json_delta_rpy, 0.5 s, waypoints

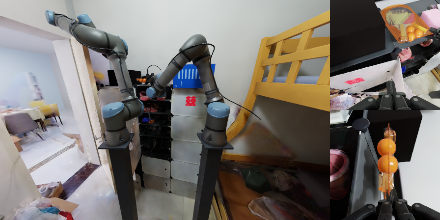R 553 160 367, 89 45 -6, 8 -4 100, 3. L 439 472 527, 50 -31 -81, -53 -85 0, 0. Camera -562 6 387, 95 0 -30, 0 -100 0

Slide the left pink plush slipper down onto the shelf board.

{"right": {"position": {"x": 7.7, "y": -2.5, "z": -13.4}, "rotation": {"roll": -0.6, "pitch": 0.9, "yaw": 0.1}, "grip": 0.02}, "left": {"position": {"x": 0.1, "y": 0.2, "z": 0.2}}}
